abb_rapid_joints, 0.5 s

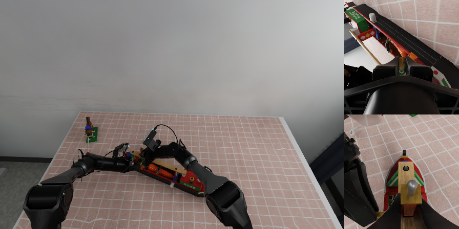R joints 36 127 -103 50 32 -68, 437 123 133, 30 73 -62, 93 -37 1, 10. L joints 5 111 -62 -72 56 59, 389 147 90, 25 -76 -60, 22 65 -73, 11. Camera -43 -37 890, 70 2 -71, 3 -100 0
T_ROB_R: MoveAbsJ [35.6,127.1,-103.5,50.2,32.3,-67.7], vmax, fine, tool0;
T_ROB_R: g_MoveTo 9.7;
T_ROB_L: MoveAbsJ [5.3,110.6,-61.7,-71.8,56.0,58.9], vmax, fine, tool0;
T_ROB_L: g_MoveTo 10.7;

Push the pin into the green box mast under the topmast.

T_ROB_R: g_MoveTo 0.0;
T_ROB_L: MoveAbsJ [4.9,111.5,-62.7,-72.3,55.6,59.4], vmax, fine, tool0;
T_ROB_L: g_MoveTo 0.0;
